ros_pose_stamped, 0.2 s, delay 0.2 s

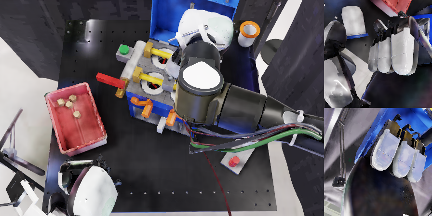R 506 -52 155, 28 53 -80, -92 39 -6, 38, tips 32 102 73, 33 39 78, 25 75 6, 39 75 -6, 52 74 -22. L 271 162 69, 32 42 -85, 80 -59 1, 49, tips 22 -105 71, 21 -31 74, 23 -72 9, 39 -70 -3, 56 -67 -12. Camera 149 -8 721, 40 -1 -92, 0 -100 1
right_pose: {position: {x: 0.5055, y: -0.0523, z: 0.1552}, orientation: {x: -0.532, y: 0.785, z: 0.150, w: 0.279}}
right_gripper: {position: 0.0379}
right_thumb: {thumb_x: 0.0316, thumb_y: 0.1023, thumb_z: 0.0726}
right_index: {index_x: 0.0330, index_y: 0.0387, index_z: 0.0783}
right_middle: {middle_x: 0.0246, middle_y: 0.0747, middle_z: 0.0062}
right_ring: {ring_x: 0.0394, ring_y: 0.0750, ring_z: -0.0060}
right_little: {little_x: 0.0521, little_y: 0.0741, little_z: -0.0224}
left_pose: {position: {x: 0.2709, y: 0.1624, z: 0.0687}, orientation: {x: -0.858, y: -0.434, z: -0.247, w: 0.121}}
left_gripper: {position: 0.0491}
left_thumb: {thumb_x: 0.0220, thumb_y: -0.1053, thumb_z: 0.0709}
left_index: {index_x: 0.0208, index_y: -0.0309, index_z: 0.0736}
left_middle: {middle_x: 0.0227, middle_y: -0.0721, middle_z: 0.0088}
left_ring: {ring_x: 0.0391, ring_y: -0.0704, ring_z: -0.0033}
left_little: {little_x: 0.0558, little_y: -0.0670, little_z: -0.0121}

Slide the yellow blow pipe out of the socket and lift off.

right_pose: {position: {x: 0.5054, y: -0.0521, z: 0.1553}, orientation: {x: -0.535, y: 0.783, z: 0.152, w: 0.279}}
right_gripper: {position: 0.0000}
right_thumb: {thumb_x: 0.0330, thumb_y: 0.0909, thumb_z: 0.0697}
right_index: {index_x: 0.0334, index_y: 0.0485, index_z: 0.0747}
left_pose: {position: {x: 0.2713, y: 0.1628, z: 0.0687}, orientation: {x: -0.858, y: -0.433, z: -0.246, w: 0.121}}
left_gripper: {position: 0.0720}
left_thumb: {thumb_x: 0.0212, thumb_y: -0.1117, thumb_z: 0.0716}
left_index: {index_x: 0.0197, index_y: -0.0250, index_z: 0.0746}
